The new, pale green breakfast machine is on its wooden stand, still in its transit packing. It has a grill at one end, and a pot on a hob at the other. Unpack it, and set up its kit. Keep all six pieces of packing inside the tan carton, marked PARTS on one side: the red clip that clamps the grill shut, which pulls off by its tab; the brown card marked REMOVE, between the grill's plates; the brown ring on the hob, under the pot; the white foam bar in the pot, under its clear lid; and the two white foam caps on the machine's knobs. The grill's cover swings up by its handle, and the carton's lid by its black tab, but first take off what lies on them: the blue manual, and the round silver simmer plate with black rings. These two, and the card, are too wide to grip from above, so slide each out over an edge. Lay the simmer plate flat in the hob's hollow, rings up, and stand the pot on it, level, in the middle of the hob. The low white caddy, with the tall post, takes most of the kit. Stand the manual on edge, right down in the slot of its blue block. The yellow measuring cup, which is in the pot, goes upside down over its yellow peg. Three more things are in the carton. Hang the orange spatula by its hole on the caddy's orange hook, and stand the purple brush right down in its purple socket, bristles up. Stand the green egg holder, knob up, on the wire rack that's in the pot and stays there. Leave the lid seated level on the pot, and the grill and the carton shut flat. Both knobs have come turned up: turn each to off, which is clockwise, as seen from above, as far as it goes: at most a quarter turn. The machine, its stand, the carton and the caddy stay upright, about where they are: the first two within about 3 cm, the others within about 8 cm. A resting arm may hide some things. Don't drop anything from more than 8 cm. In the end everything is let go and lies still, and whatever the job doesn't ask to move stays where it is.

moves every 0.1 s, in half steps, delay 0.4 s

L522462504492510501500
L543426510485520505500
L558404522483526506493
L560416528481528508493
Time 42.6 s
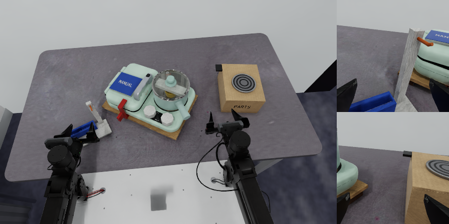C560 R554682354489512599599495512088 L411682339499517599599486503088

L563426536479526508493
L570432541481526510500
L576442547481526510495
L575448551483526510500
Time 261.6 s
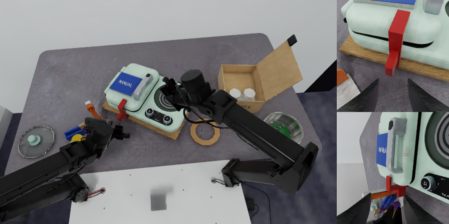C560 R493650357432550554546586478039 L444687343513557581599499485035

R501478508507508513500
R499480506507508515500
R499476508508510517500
R499474508508510517500
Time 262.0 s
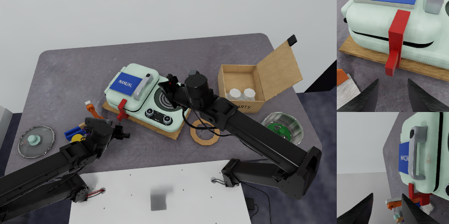C560 R492645359430535562531593482034 L444687343513557581599499485035

R501474508509510515500
R501480506507508511500
R502488504505504507500
R502494502
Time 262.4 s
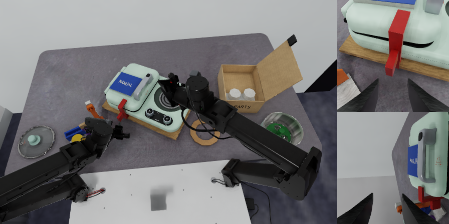C560 R492642360430528566523596484034 L444687343513557581599499485035

R502494500
R502494500
R502494502
R502496502
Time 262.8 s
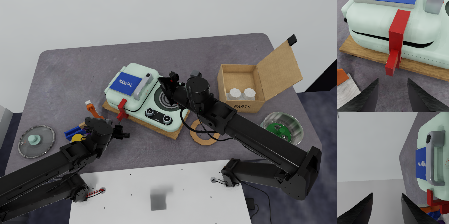C560 R492641360431523568518597486034 L444687343513556581599499485035

R502494502
R502494502
R502496502
R502496502
R502496500
R502496500
R502494500
R500494500 L504516524500508500500
R500494502 L505532551500514500500
R502494502 L513534555502520500500
R502494500 L518522548504516498500
R502494500 L518518542504510498500
R502494502 L514508523502506496465
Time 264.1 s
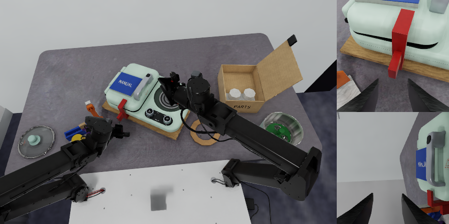C560 R492641360431523568518597486034 L444692349515558580598500482035

R500494500 L511496511502504496465
R502494502 L508492505502502498480
R500494502 L504496502502502498489
R500494500 L504494502502502498489
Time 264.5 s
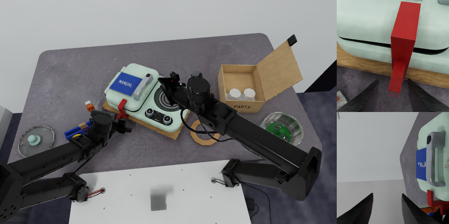C560 R492640360431523568518597486034 L445696354519558580597500477020

R500494500 L506494503502502498489
R500494500 L501494486502496498490
R502494500 L499494470500490498490
R502494500 L494496461500488498490
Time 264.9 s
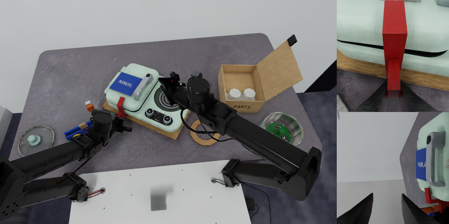C560 R492641360431523568518597486034 L445696355519557580597500476012

R502494500 L490496461500490498490
R500494502 L490496459500494498490
R500494502 L490496455
R500496500 L490464459
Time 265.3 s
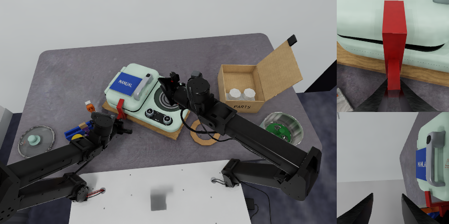C560 R492640360431523568518597486034 L445695349516556581598501480012

R502496500 L491430467
R502496502 L494446481
R500496502 L495484489
L499504494
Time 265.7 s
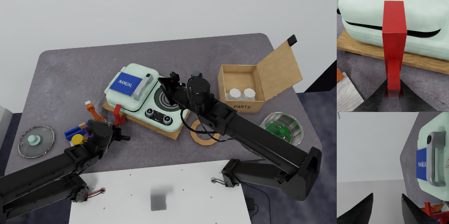C560 R492640360431523568518597486034 L443693342515556581598500481012

hold
L502496500
hold
L502496500
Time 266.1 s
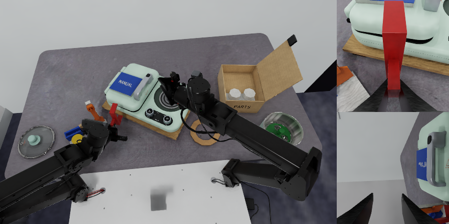C560 R492640360431523568518597486034 L443686340515557581598501482012

L500496500
hold
hold
hold
